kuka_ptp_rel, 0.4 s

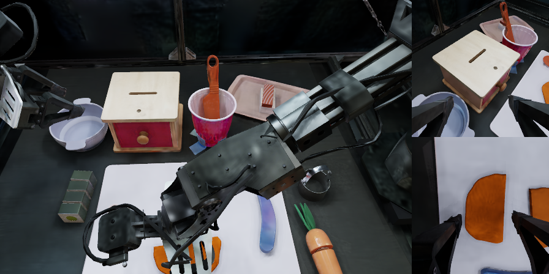R joints 18 27 1 -6 55 16, -136 -8 43, 4 15 -99, 99 12 6, 63. L joints -9 -34 60 68 39 -96, 87 183 177, 49 -66 -57, -78 -62 6, 63. Camera -315 -37 537, 65 -3 -76, -4 -100 0

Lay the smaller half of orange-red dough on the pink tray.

R: PTP_REL {A1 -0.09, A2 -0.04, A3 0.03, A4 -0.03, A5 -0.02, A6 0.16}
